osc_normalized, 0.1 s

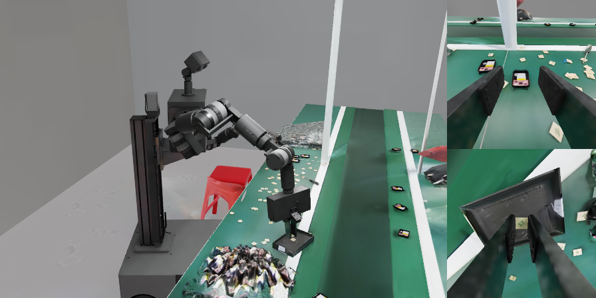R 480 -681 50, 11 -7 -99, -88 -47 -6, 14. L 596 144 63, 85 -31 -42, -34 -94 1, 42. Base. Head -21 47. Camera 229 -1918 824, 1 94 -34, 100 -1 0

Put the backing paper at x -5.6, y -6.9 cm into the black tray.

[0.005, -0.006, -0.023, 0.001, 0.004, -0.003, 1.00, 0.000, 0.000, 0.000, 0.000, 0.000, 0.000, 0.05, 0.000, 0.000, 0.000, 0.000, 0.000]
